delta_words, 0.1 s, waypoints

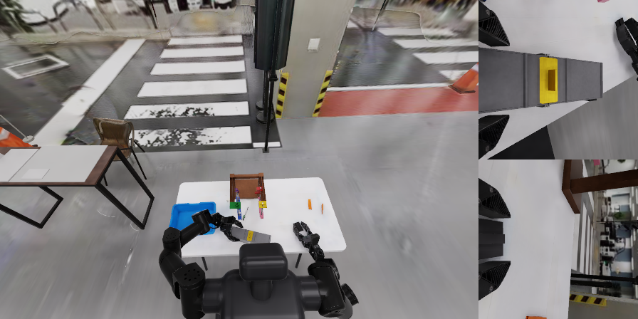R 374 1358 544, -29 26 92, 95 0 30, 54. L -31 1329 474, 69 71 -17, -25 1 -97, 83. Camera 1376, -2 76 65, 100 3 0

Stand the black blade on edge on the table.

R left 1 down 2 tipaway 0 open 4 L down 1 tipaway 0 open 1
